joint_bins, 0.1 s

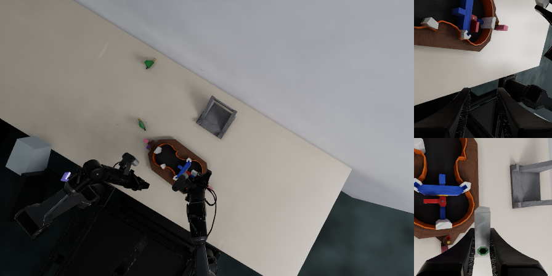R joints 36 89 -70 -4 48 -48, 318 -82 196, 42 24 -88, 91 -13 40, 15. L joints -18 68 -49 -44 65 -9, 181 98 227, 7 -66 -75, 9 -74 66, 33. Camera 399 -84 1314, 7 5 -100, 50 -86 -1

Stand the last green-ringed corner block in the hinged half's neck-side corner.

128 128 128 128 128 128 0 130 132 127 126 128 118 81
